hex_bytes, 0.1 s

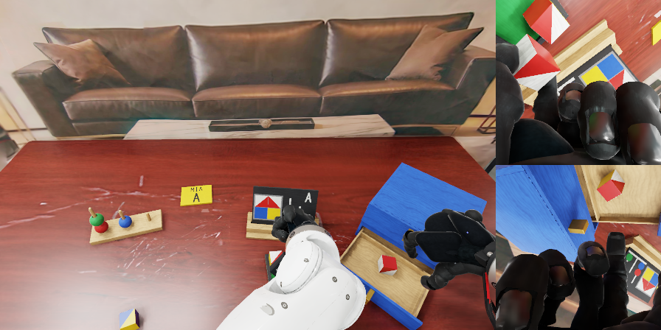R 312 466 230, -13 99 -10, -9 -11 -99, 44, tips -61 -128 167, -32 -177 166, -30 -151 102, -14 -149 95, -3 -130 70. L 101 554 313, -1 100 1, -6 -1 100, 26, tips -25 137 201, -10 163 189, -1 133 118, 2 131 100, 14 126 83. Camera 616, 0 68 73, 100 0 0

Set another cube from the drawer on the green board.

80680F81580080080080580080080080080080080080080080080080080080080080A8077FA7F97F97E9E7B800800800800800800800800800800800800800800800
